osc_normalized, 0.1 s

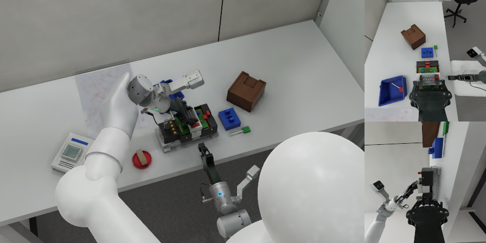R 455 14 58, 100 4 0, 0 0 -100, 11. L 556 22 112, 4 -64 -76, -100 -6 0, 42. Camera -76 235 1119, 51 -15 -84, -28 -96 0

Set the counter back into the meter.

[0.000, 0.000, 0.000, 0.000, 0.000, 0.000, 0.68, 0.001, 0.001, 0.003, 0.011, -0.004, 0.002, -0.58]
